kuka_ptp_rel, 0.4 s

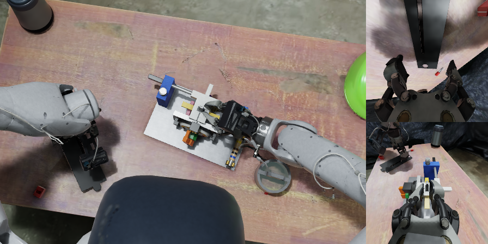R joints -13 -49 -35 -80 -33 -15 -37, 400 -42 144, 25 94 -25, 97 -26 1, 13. L joints -11 -56 58 -97 84 -45 -7, 292 308 59, -14 21 -97, -55 80 25, 99. Camera 181 -15 1303, 15 2 -99, 15 -99 0

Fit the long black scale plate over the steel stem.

R: PTP_REL {A1 0.96, A2 2.73, A3 -0.75, A4 -1.51, A5 -1.19, A6 -0.76, A7 -0.83}
R: GRIP(11.8)
L: GRIP(99.6)
